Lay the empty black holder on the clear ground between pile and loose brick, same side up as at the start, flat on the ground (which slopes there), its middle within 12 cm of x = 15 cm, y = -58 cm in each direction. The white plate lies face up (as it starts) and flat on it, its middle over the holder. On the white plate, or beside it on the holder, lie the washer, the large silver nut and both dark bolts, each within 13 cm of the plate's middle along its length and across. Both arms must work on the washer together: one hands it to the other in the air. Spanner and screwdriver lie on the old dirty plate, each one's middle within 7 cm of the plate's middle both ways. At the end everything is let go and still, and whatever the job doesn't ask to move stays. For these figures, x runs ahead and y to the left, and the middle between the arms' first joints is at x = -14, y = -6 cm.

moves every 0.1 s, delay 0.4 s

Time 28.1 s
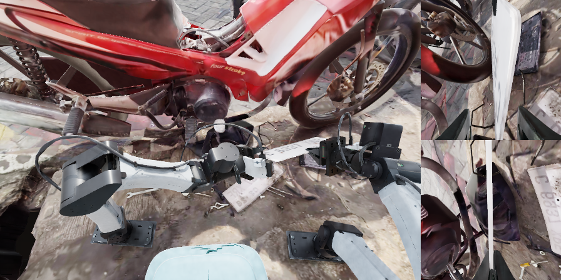C556 R572636330464567565512573433002 L538638327586528544515567427037

R505500504 L453516486501502514500
R509502507 L436524485500504521500
R520508513500501499498 L429544492499505529500
R528511518501502499498 L429563498498507535500
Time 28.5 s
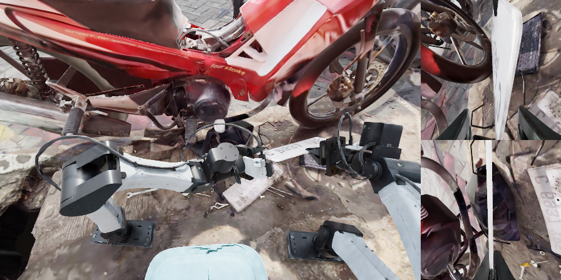C556 R572636330464567565512573433002 L536638326585528544515567427037

R540520524502505497498 L429577500495508539500
R547527527504507496498 L426583496492510540500
R555534528505511494498 L422575492490510537500
R560538528506514492498 L420566489489509533500
